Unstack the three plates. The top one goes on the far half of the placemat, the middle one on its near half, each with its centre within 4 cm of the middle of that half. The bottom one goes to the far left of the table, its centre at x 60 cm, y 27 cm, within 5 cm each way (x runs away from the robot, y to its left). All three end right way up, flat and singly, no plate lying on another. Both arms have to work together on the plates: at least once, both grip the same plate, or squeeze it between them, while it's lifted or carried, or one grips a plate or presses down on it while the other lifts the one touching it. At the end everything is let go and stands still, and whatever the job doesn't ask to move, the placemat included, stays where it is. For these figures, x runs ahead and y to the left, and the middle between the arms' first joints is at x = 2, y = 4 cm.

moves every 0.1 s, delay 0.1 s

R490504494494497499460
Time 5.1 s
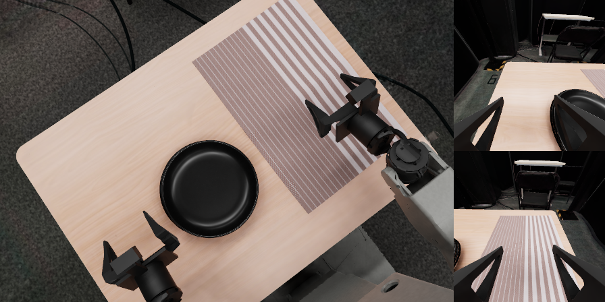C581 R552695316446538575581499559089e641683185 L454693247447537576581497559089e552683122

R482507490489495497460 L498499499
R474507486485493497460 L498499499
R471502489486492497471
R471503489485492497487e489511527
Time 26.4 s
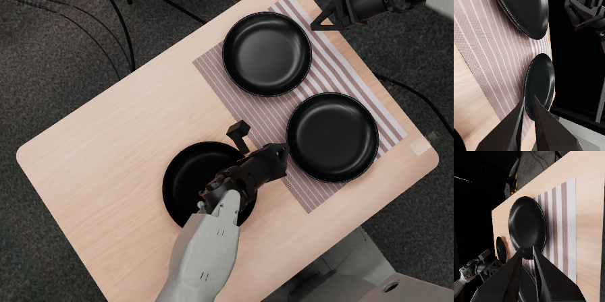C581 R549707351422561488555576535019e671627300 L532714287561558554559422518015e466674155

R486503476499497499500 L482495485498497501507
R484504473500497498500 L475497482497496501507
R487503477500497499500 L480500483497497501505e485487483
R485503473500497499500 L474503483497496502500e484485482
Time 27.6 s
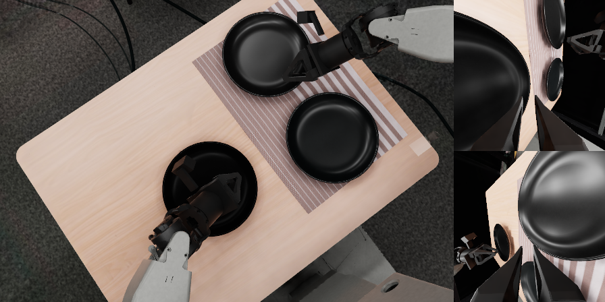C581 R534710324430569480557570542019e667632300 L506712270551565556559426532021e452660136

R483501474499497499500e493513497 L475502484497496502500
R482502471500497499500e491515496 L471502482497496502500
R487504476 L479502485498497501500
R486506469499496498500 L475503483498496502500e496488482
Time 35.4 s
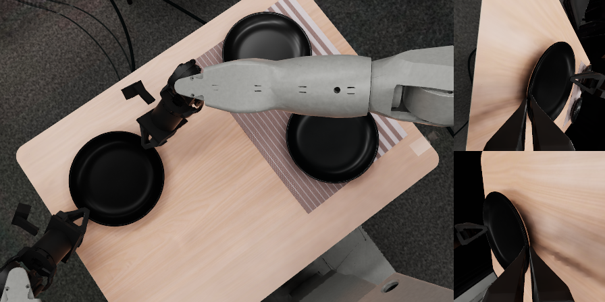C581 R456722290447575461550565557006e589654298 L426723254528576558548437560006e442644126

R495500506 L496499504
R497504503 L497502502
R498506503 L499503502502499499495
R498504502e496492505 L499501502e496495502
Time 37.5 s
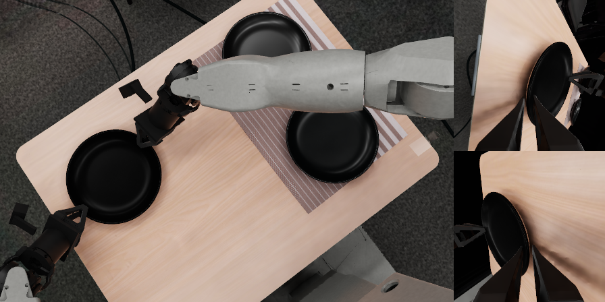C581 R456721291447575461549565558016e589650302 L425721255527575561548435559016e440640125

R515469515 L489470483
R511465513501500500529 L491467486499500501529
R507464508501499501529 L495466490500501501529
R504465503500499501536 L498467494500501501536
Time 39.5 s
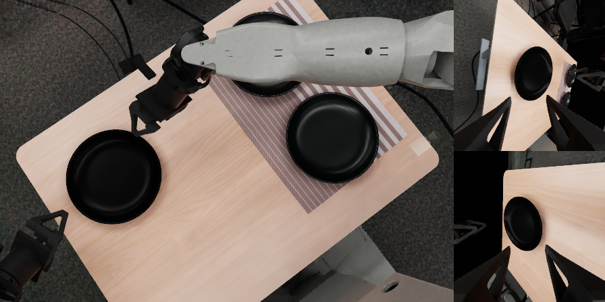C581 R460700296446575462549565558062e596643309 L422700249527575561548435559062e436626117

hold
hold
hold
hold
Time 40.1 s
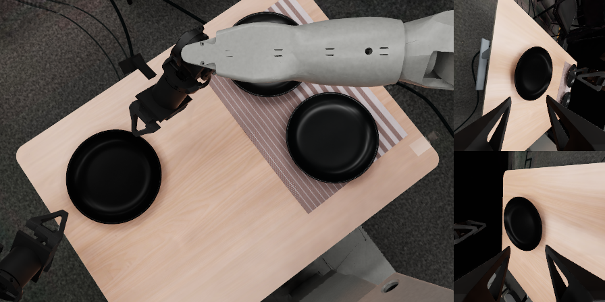C581 R460700296446575462549565558062e596643309 L422700249527575561548435559062e436626117

done
